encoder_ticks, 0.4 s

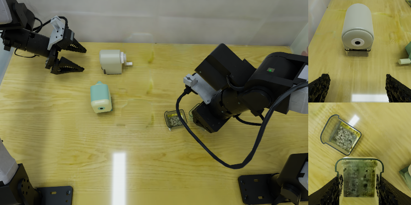R joints 46 74 48 -48 0 5, 178 -125 78, 18 19 -96, 65 -76 -2, 45. L joints 6 127 90 -61 55 100, 396 213 52, -1 -83 -56, -100 0 1, 73. Camera -40 31 590, 46 -6 -89, -6 -100 3
2577,2890,2590,1498,2048,2108,45,2117,3499,3068,1356,2678,3187,73

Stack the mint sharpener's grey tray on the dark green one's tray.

2586,2868,2560,1547,2075,2132,35,2117,3499,3068,1356,2678,3187,73
